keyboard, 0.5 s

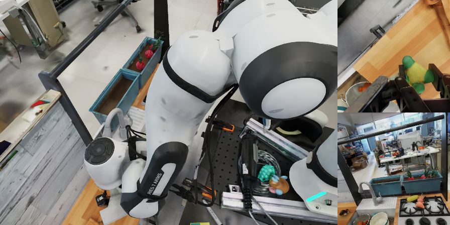R -156 812 243, 0 100 -2, -89 -1 -45, 40. Camera 1017, 0 80 60, 100 0 0

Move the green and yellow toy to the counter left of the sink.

> a7 f27 s23 x40
